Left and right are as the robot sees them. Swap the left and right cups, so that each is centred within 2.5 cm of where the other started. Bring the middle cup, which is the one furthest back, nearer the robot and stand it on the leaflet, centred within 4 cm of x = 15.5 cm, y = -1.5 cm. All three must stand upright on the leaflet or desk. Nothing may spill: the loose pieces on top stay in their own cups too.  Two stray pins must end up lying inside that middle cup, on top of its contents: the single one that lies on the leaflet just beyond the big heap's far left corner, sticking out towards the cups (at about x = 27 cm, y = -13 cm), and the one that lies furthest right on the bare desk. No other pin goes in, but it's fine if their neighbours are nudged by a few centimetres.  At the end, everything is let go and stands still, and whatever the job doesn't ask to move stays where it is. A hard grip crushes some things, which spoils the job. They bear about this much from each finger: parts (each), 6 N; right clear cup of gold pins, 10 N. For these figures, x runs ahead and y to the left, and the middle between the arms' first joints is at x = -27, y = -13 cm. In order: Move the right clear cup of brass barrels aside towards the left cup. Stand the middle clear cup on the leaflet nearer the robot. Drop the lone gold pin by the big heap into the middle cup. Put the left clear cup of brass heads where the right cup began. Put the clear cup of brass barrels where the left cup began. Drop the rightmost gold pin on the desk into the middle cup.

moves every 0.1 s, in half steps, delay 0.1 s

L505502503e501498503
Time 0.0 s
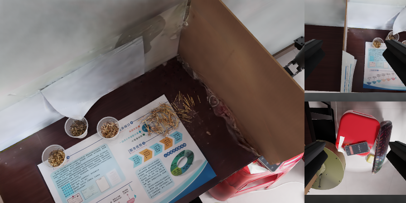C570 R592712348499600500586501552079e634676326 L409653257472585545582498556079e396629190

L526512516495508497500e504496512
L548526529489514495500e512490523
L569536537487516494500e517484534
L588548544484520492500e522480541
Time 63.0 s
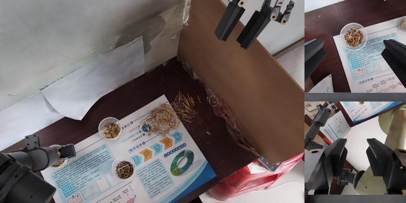C570 R524611315459575449590543491028e585586310 L429709289493597525597501526076e413599207

hold
R496506502499502497500e502500501
R489528507501506491500e500502500
R479556515504510481500e492508498
R473584521510516471500e493506496
R472612527515520464500e480516490
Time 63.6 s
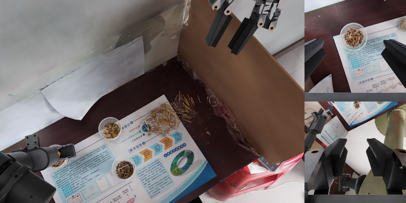C570 R520622318466582454594530485028e584587309 L429709289493597525597501526076e413599207

R476634532519524460500e482516491
R484652537526524457500e482516491
R494668545531522456500e487504490
R507670551538518460500e479512488
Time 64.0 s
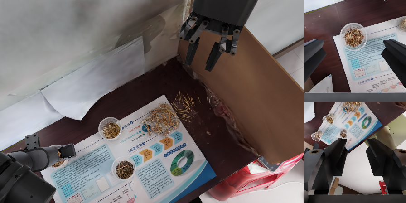C570 R517654327488596475595504469028e580591307 L429709289493597525597501526076e413599207

R517668553543514463500e483514490
R523662554546508467500e478524489
R525650551546500474500e478526489
R524640545544494482500e481520489
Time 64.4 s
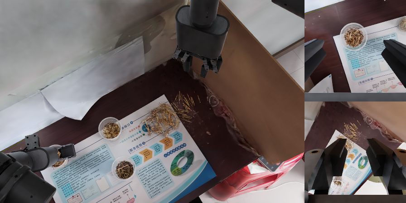C570 R521689338511599509592493461028e576594305 L429709289493597525597501526076e413599207

R519628530538488488500e482520487
R518618516532482494500e482520487
R516608500525478497500e486516489
R513596487519478500500e486518489
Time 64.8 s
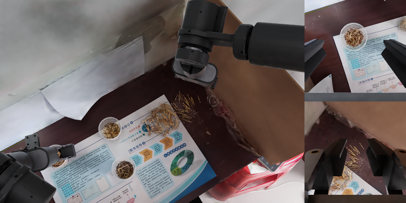C570 R525715342514593535595497469028e572598302 L429709289493597525597501526076e413599207

R511586478512478503500e487516490
R514576469505480503500e489514491
R514562469502484501500e492512493
R511544474500488500500e494510494
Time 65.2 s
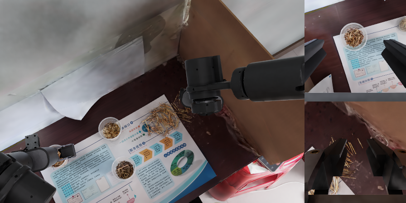C570 R528731336508591542598500483028e570601301 L429709289493597525597501526076e413599207

R509524482499494502500e497504498
R503508495e500500500
hold
hold
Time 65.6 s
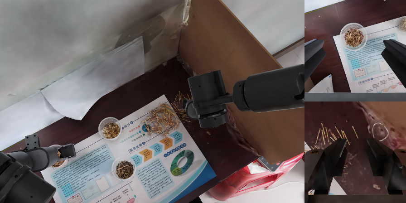C570 R529735334506591541599500485028e570602300 L429709289493597525597501526076e413599207

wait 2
R502504508500498500494
R503506518500500500494
R507510535501500498480
R510514546501500498486
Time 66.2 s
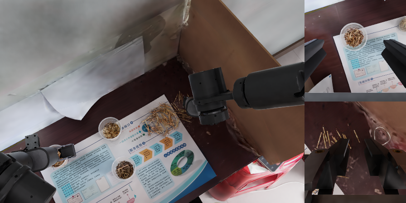C570 R529736338506591542599500486015e571603302 L429709289493597525597501526076e413599207

R508512537500500500485e516522535
R506508525e515518533
R503510511
R501514503
